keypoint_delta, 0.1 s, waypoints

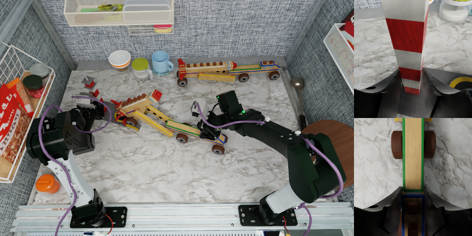R 87 777 424, -68 69 24, 34 0 94, 32. L -374 789 587, 11 6 99, 99 1 -11, 30. Camera 859, -2 84 54, 100 2 0

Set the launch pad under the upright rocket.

R500500500511500530489500470 L500500500495500501504500499
